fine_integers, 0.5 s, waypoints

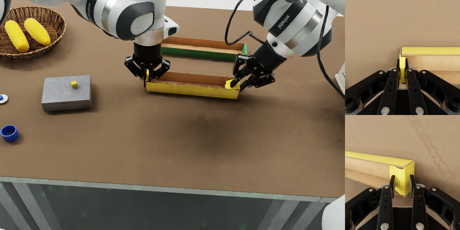R 492 -218 36, 3 48 -87, -6 -87 -48, 28. L 505 49 16, 1 1 -100, -6 -100 -1, 9. Camera -246 -17 721, 66 -1 -75, 3 -100 4
49219,-21768,3556,-26341,967,-205,2797,50526,4924,1575,-31271,920,-162,930

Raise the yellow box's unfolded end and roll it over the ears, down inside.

49265,-21424,2522,-29584,988,-46,2217,50321,4944,1289,-31255,890,-144,42
